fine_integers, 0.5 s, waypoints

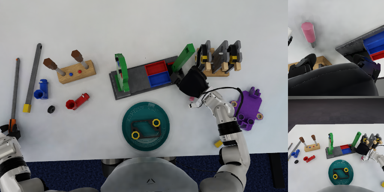R 357 -166 21, 53 -13 -84, 35 94 7, 83, tips -18 32 125, -20 126 123, -48 41 56. L 186 496 13, 60 -5 -79, -1 100 -7, 18, tips 7 64 122, 9 90 129, 47 35 55. Camera 155 15 692, 20 -1 -98, -3 -100 1
35698,-16613,2148,4811,25252,-390,8255,-1758,3194,12535,-2003,12640,12342,-4825,4090,5576,18573,49576,1281,-421,24910,-836,1767,719,6439,12233,882,9000,12923,4699,3512,5499

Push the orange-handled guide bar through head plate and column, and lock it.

35681,-16622,2122,4815,25240,-389,8816,-1749,3247,12544,-1989,12581,12351,-4824,4090,5575,18508,49516,4335,-409,24905,-852,0,719,6438,12234,887,9018,12929,4699,3512,5498
